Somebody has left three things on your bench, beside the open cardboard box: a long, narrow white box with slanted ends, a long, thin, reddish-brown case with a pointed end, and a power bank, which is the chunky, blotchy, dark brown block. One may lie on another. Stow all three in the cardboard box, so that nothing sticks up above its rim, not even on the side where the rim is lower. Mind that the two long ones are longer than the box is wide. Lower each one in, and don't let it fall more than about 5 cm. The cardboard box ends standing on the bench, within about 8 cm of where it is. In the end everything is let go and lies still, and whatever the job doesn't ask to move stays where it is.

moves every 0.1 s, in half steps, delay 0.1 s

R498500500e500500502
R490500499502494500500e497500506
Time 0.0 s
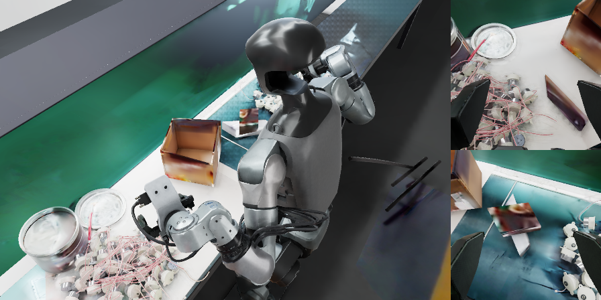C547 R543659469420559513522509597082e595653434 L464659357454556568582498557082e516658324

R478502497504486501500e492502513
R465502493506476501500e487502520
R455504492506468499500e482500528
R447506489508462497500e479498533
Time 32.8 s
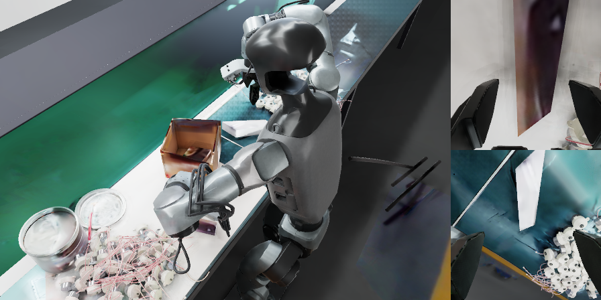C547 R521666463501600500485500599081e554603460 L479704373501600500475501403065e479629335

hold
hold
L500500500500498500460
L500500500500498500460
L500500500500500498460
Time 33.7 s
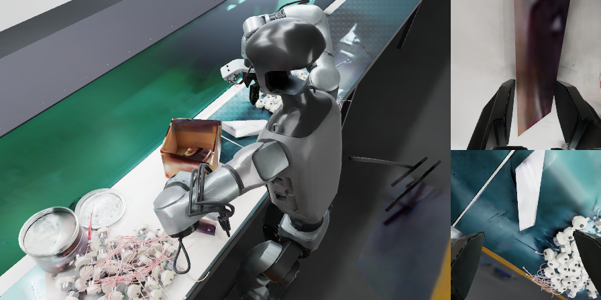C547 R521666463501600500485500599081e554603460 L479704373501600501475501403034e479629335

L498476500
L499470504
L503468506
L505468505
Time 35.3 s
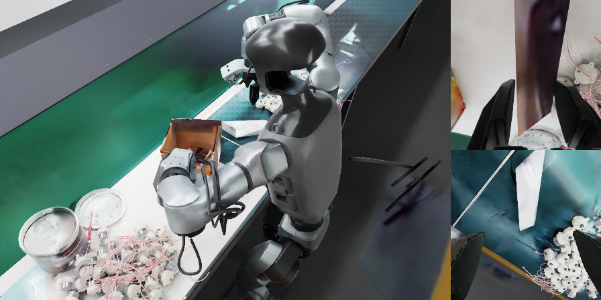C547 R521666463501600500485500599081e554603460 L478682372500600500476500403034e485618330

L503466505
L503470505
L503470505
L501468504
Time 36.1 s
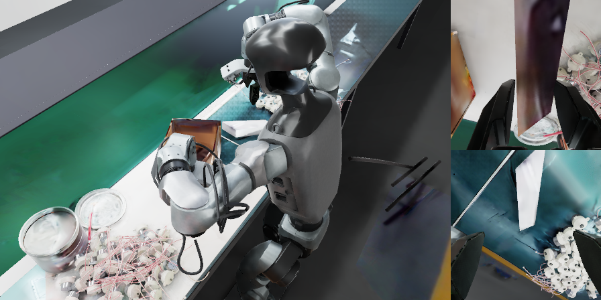C547 R521666463501600500485500599081e554603460 L479671373501600500474500403034e488616329

L499464504
L499468504
L499480504
L499490504
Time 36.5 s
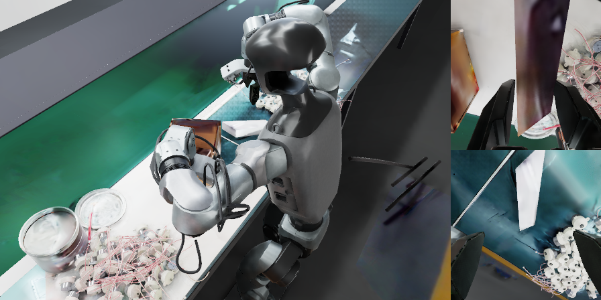C547 R521666463501600500485500599081e554603460 L479666373501600500474500403034e489615328

L497496504
L497498504
L497498504
L497498504
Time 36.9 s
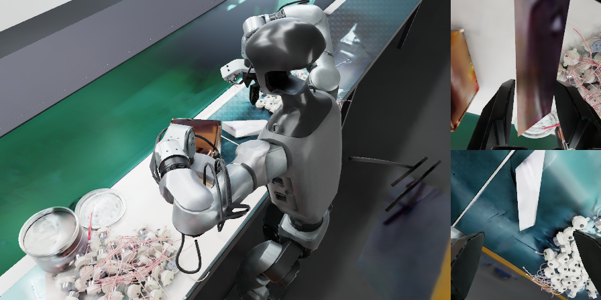C547 R521666463501600500485500599081e554603460 L479666373501600500475500403034e489615328

L499498504
hold
hold
hold
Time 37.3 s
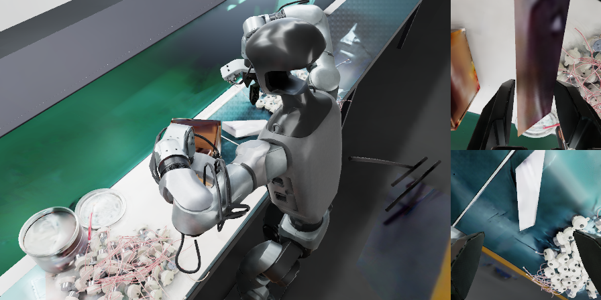C547 R521666463501600500485500599081e554603460 L478666373501600500474501403034e488615329

hold
L497500504e496502501
L494500511502502498490e489506509
L489502525505504497490e477510517
L483504536505508493490e466514526
L479504550507510491490e456518538
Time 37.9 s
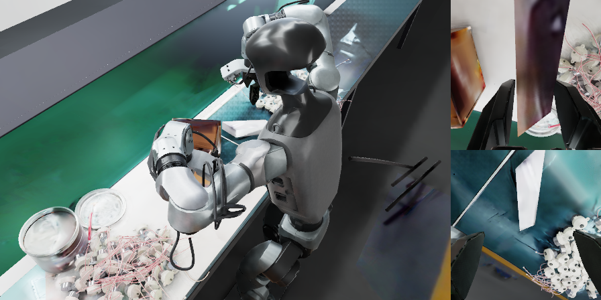C547 R521666463501600500485500599081e554603460 L477666378503600503471504404034e484617332

L475504561507512491490e453518550
L476502569507514493490e451518560
L479504578505516493490e454516572
L483504580503518494490e459512581
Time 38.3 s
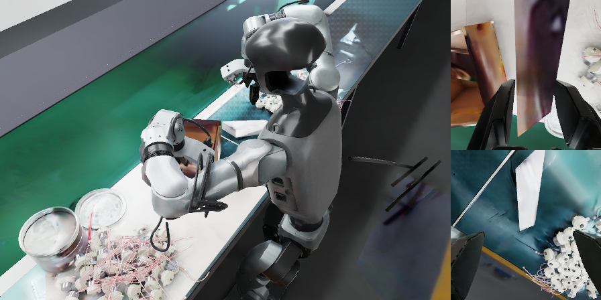C547 R521666463501600500485500599081e554603460 L474667391509599507461510409034e476620343

L486502585500518498490e465506590
L490500585498520500490e475502595
L496498586495520503490e484498599
L499496581495518505490e495494594
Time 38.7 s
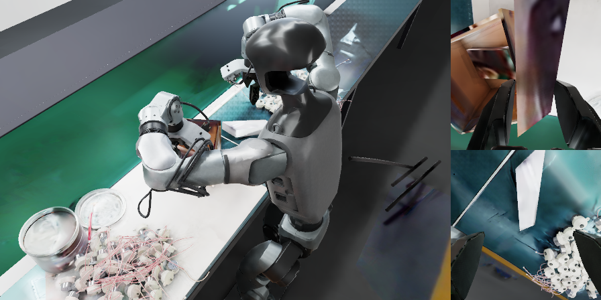C547 R521666463501600500485500599081e554603460 L474667407511599505448510415034e471621359

L504496573495518509490e504490587
L509494568494516511490e511488580
L506492557494514511490e517488571
L504492547496510512490e516488557
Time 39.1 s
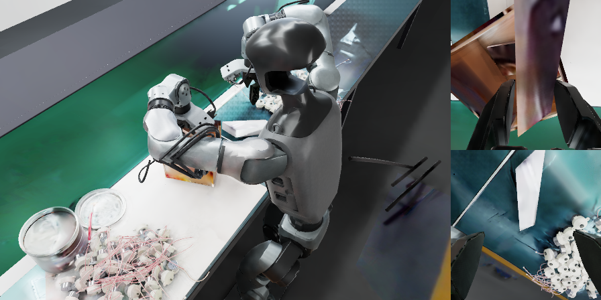C547 R521666463501600500485500599081e554603460 L477667420507600500438504422035e472620374

L503492535497508510490e514490542
L499492522499504508490e511492524
L498492512e507494511
L495492505
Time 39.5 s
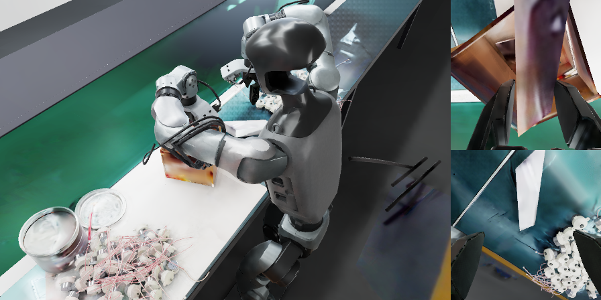C547 R521666463501600500485500599081e554603460 L478668424503600498435501424035e474620380

L495492503
L497492504
L497492504
L498492502
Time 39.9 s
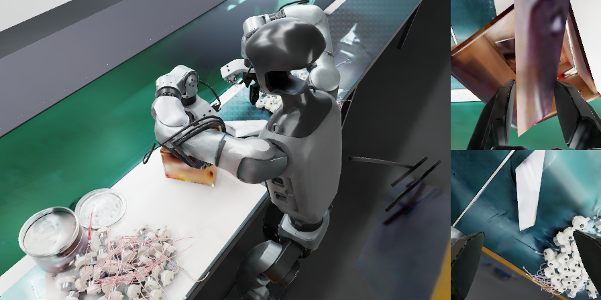C547 R521666463501600500485500599081e554603460 L477667424503600498435500424035e474620381

L498494502
L498496500
hold
hold
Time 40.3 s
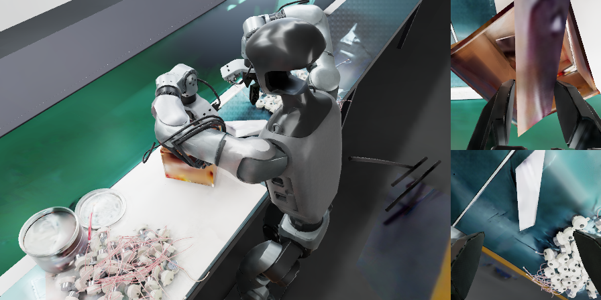C547 R521666463501600500485500599081e554603460 L477666424502600499435500424035e474619381

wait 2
L493506505
L488514511
L488524511
L492532503
L496536499e503494505
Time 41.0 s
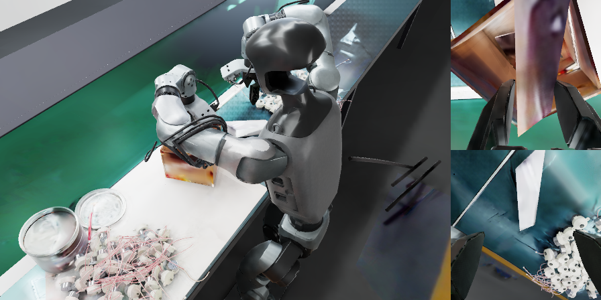C547 R521666463501600500485500599081e554603460 L476669426502600499435500424035e475620382

L498534500e505490507
L498536498
L502540498
L498538498
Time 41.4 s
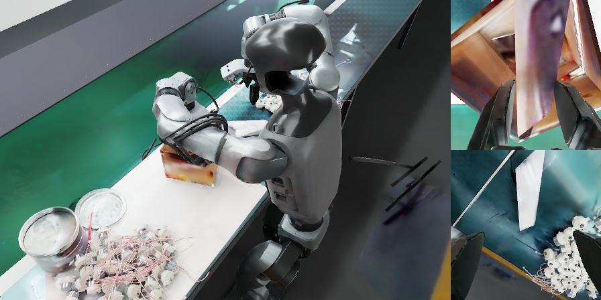C547 R521666463501600500485500599081e554603460 L476675426502600499434501425035e475620383

L496534499
L496534499
L498536500
L496536499
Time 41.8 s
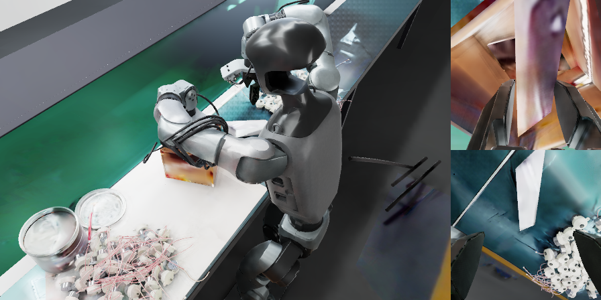C547 R521666463501600500485500599081e554603460 L476681425503600498434501425035e475623384

L496534501
L496534501
L496536499
L496536499
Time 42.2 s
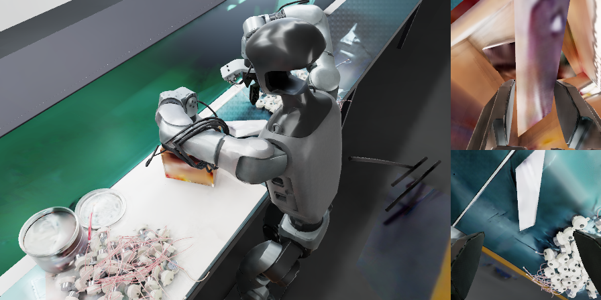C547 R521666463501600500485500599081e554603460 L476686426503600498434501425035e475626384

L496534499
L496534499
L496536499
L496524499
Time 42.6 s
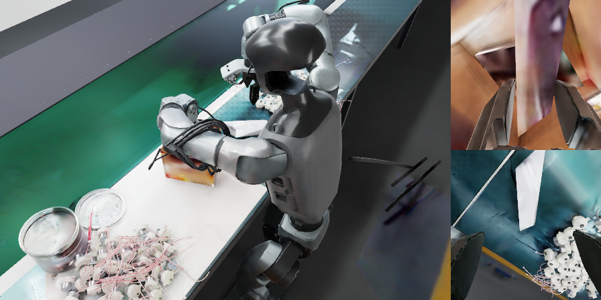C547 R521666463501600500485500599081e554603460 L476692426503600499434501425035e476629385

L496512499500498500514
L496506497500498500513
L498506498500498500511
L500506498
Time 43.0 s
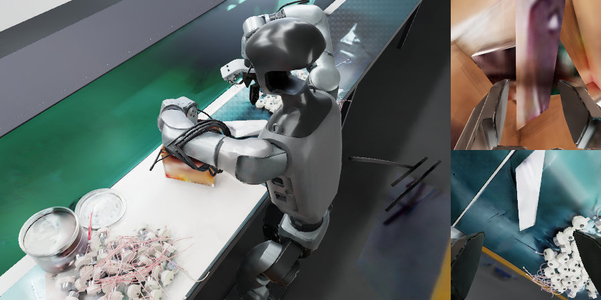C547 R521666463501600500485500599081e554603460 L476693426503600499435501424046e476630386

L500506498
L500504498
L500490498
L500478498
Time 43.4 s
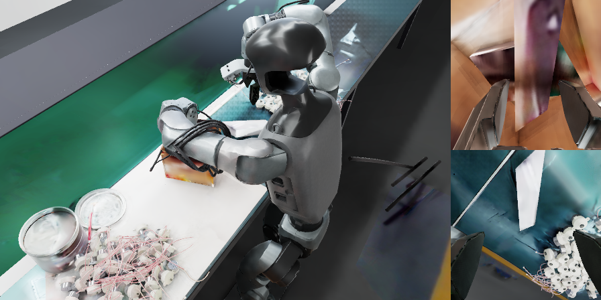C547 R521666463501600500485500599081e554603460 L476693425503600499435501424046e476630385

L502466500
L503470505
L503470505
L504468503
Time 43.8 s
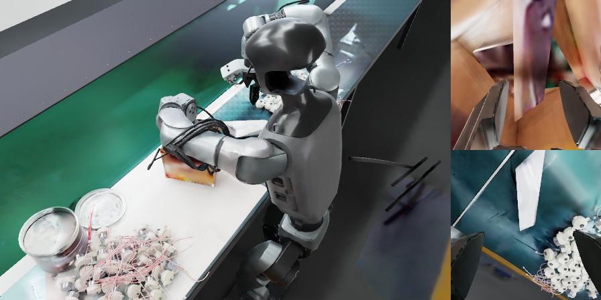C547 R521666463501600500485500599081e554603460 L475689425502600498435500424046e475627384

L504462503
L506462503
L504466503
L504466503
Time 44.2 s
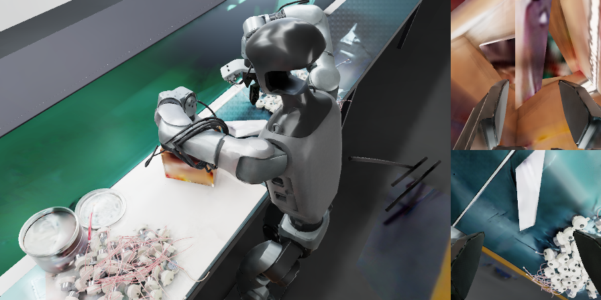C547 R521666463501600500485500599081e554603460 L475683425502600498436500423046e475624384

L504464503
L504462503
L504462503
L506466503
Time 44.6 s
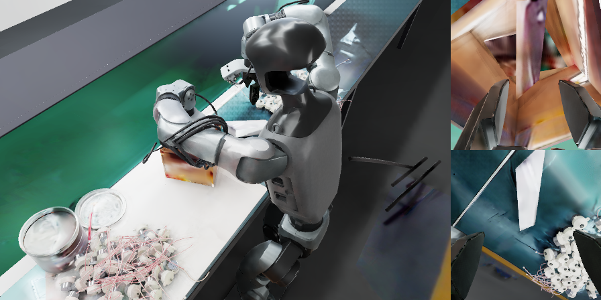C547 R521666463501600500485500599081e554603460 L475677425502600498436500423046e475621383

L506466503500500498535e506472503
L506464503500500498535e508468503
L502464500500500498522
L504468499
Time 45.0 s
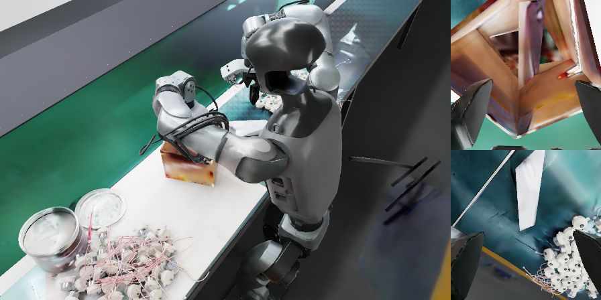C547 R521666463501600500485500599081e554603460 L476671426502600498435500424081e476617383

L500466500
L500464502
L502466502
L502476502e510478503
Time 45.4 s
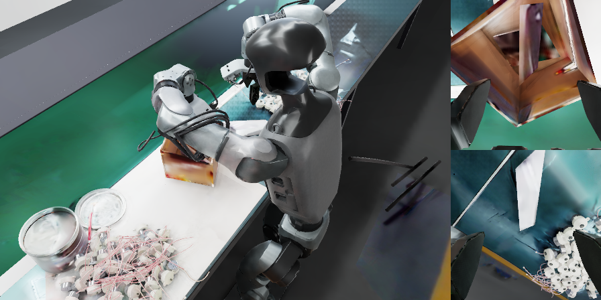C547 R521666463501600500485500599081e554603460 L475666425502600498435500424081e476614383

L502488502e507482505
hold
hold
L501496504
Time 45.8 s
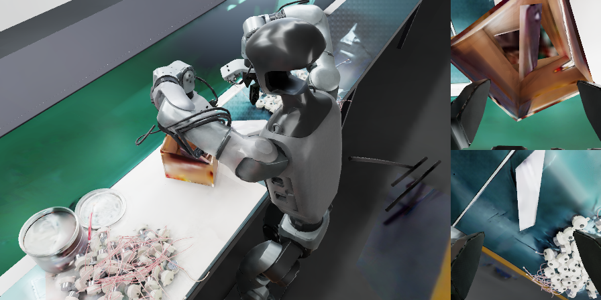C547 R521666463501600500485500599081e554603460 L475665425502600498435500424081e477612383

L501496504
L500496502
hold
hold
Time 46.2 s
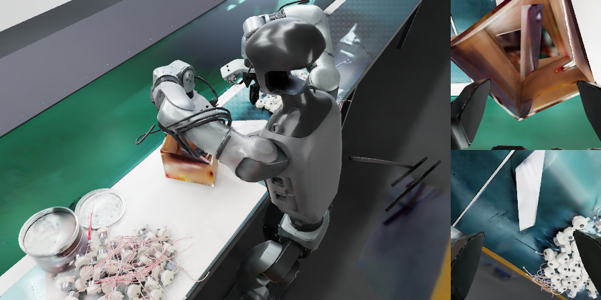C547 R521666463501600500485500599081e554603460 L476665425503600499435501424081e477612382

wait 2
L485500490495494503500e499498496
L449502461489478509500e493496481
L404502416480456515500e485492460
L375502368469434520500e482490439
L376502330461422519500e483490429
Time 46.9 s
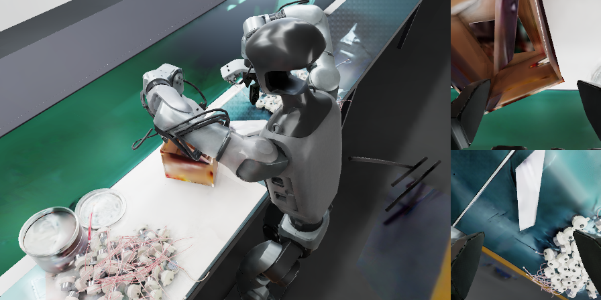C547 R521666463501600500485500599081e554603460 L462664413496599489454488412081e475611377

L393500308460418515500e488492426
L423500308460422509500e492496428
L456502336465436503500e496500443
L479504388476456501500e499502464
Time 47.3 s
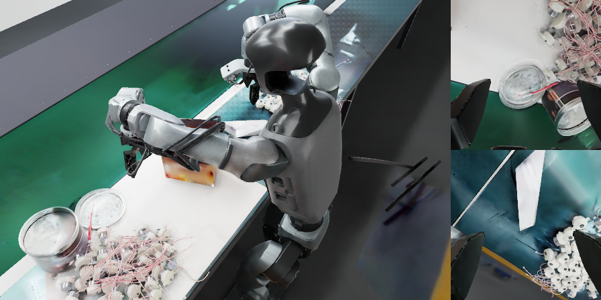C547 R521666463501600500485500599081e554603460 L446664381501594467500467406081e473609365

L493502445486480500500e500502486
L498502482494494499500
L499502494
L499502496
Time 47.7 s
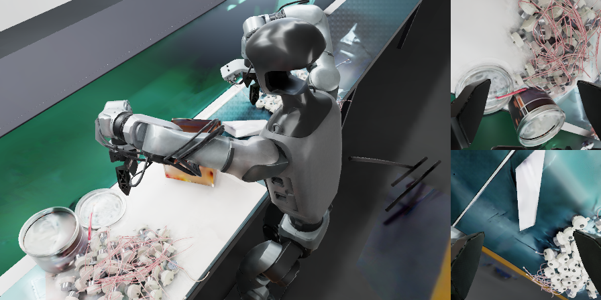C547 R521666463501600500485500599081e554603460 L445664375504593463509462408081e473609361

L501504496
L503504496
L500504498
L500504498
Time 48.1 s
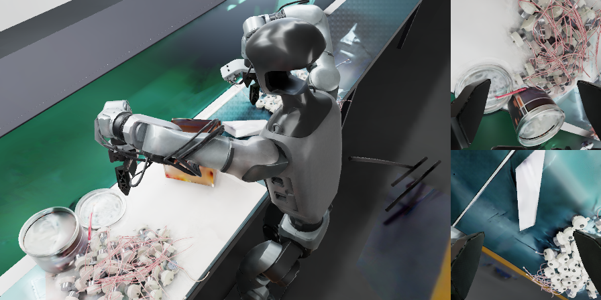C547 R521666463501600500485500599081e554603460 L445664374504592462508462408081e473609361

hold
hold
hold
R498512500500500500491
R496524499502500500491
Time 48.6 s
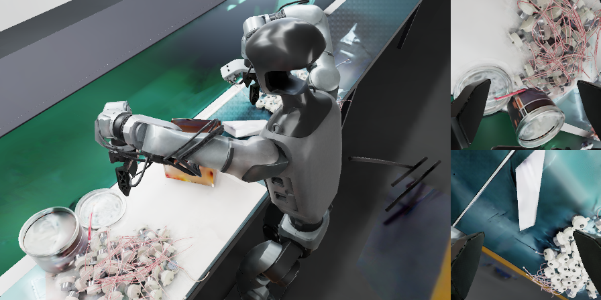C547 R521666463501600500485500599078e554603460 L445664374504592462508461408081e473610362

R492532499500502502494
R492532499
R492532501
R494522499
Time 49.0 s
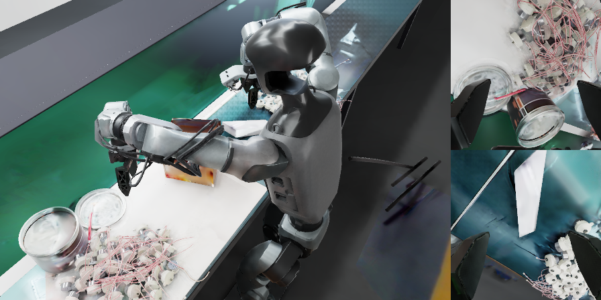C547 R520672463501600500486500599072e552605461 L445664374504592462509461408081e473610362

R496522501
R498526500
R500532500
R498532500
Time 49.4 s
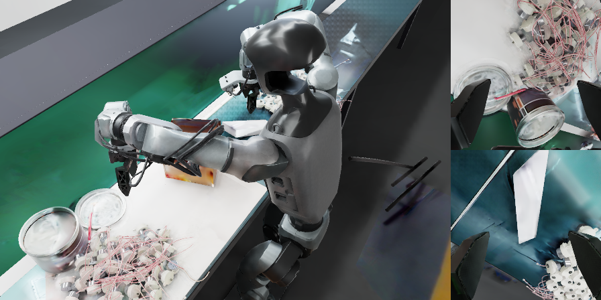C547 R520677463501600500486500599072e551608462 L445664374504592462509461408081e473610362

R498526500
R498526500
R498530500
R498534502
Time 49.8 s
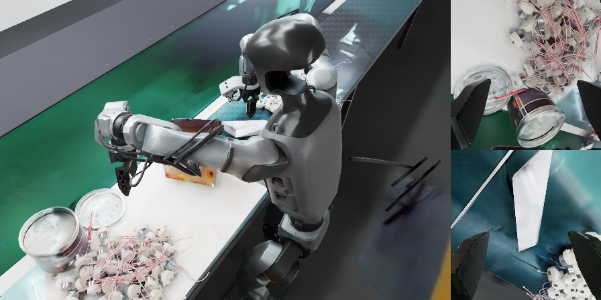C547 R520682463501600500486500599072e550610462 L445664374504592462509461408081e473610362

R498532502
R498526502
R499526504
R499526504
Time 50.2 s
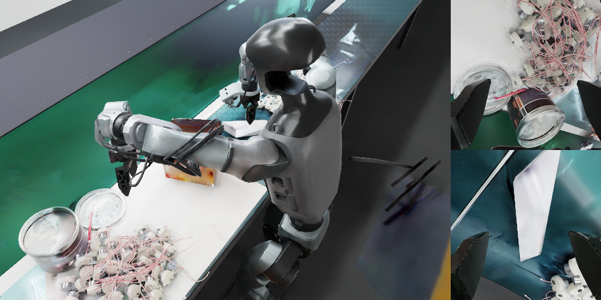C547 R520688462501600499486501599072e549613463 L445664374504592462509461408081e473610362

R499526504
R497524504
R499524506
R499522506
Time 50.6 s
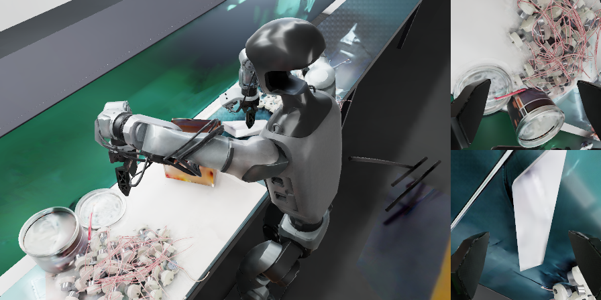C547 R519692462501600499486501599072e548615463 L445664374504592462509461408081e473610362

R499514504
R499510504
R501512504
R502514502
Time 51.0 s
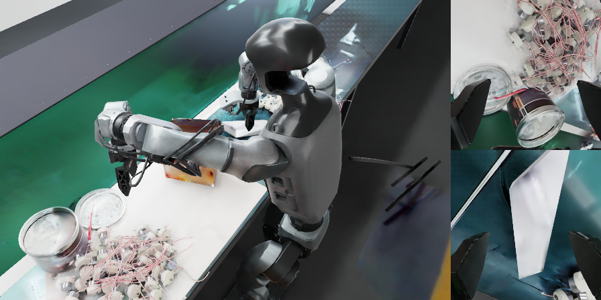C547 R519695463501600499486501599072e547617463 L445664374504592462509461408081e473610362

R500514502
R499512504e502518502
R501512504e504518503
R495506503
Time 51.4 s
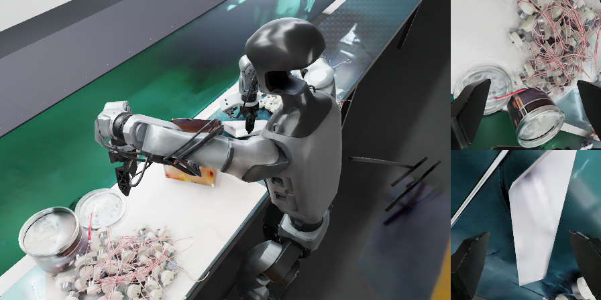C547 R520698462502600498486502599072e547619464 L445664374504592462509461408081e473610362

R493502505
R497506504
R498508502
R496508501
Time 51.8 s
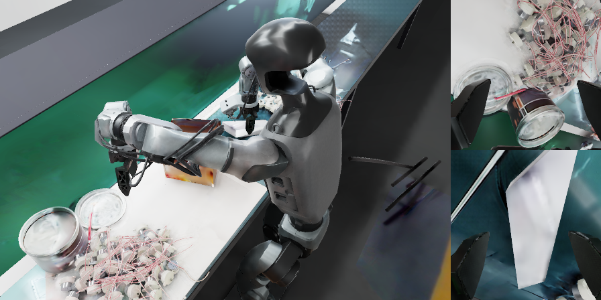C547 R520699463501600499486501599072e547621464 L445664374504592462509461408081e473610362

R498508502
R500508502
R500508502
R500508502
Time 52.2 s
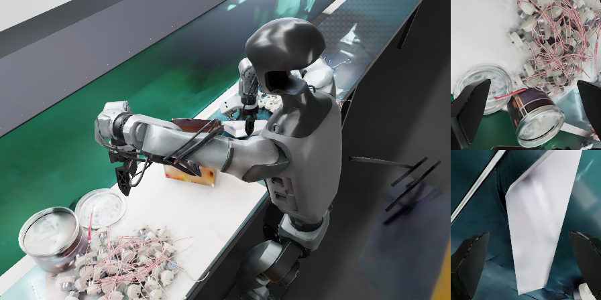C547 R520700462501600499486501599072e547622464 L445664374504592462509461408081e473610362

R499508504
R501508504
R502506502
hold
